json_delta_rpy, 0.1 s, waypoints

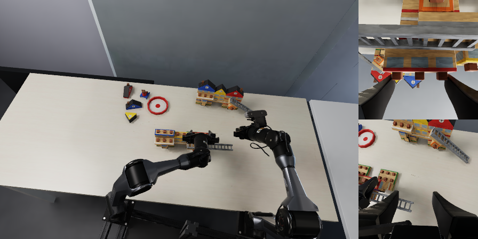R 346 -218 247, 57 25 -78, 24 -96 -14, 55. L 352 -33 163, 81 0 -59, -3 100 -5, 77. Camera -120 43 1056, 51 3 -86, 10 -99 3

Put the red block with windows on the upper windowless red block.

{"right": {"position": {"x": 0.6, "y": -0.3, "z": 0.2}, "rotation": {"roll": -0.1, "pitch": 0.4, "yaw": 0.3}, "grip": 0.58}, "left": {"position": {"x": 3.5, "y": 5.3, "z": -2.8}, "rotation": {"roll": 1.5, "pitch": -0.8, "yaw": 0.6}, "grip": 0.68}}
